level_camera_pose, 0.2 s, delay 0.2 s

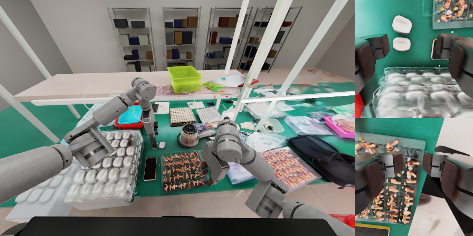R 178 743 296, 0 100 0, 25 0 -97, 46. L -164 682 542, 5 100 4, 6 4 -100, 102. Base. Camera 818, 0 65 76, 100 0 0
R545686324500600500525500403046 L459671385505600504506504400102 B500500500

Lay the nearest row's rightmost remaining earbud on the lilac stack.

R541691323500600500525500403046 L459671385505600504506504400101 B500500502
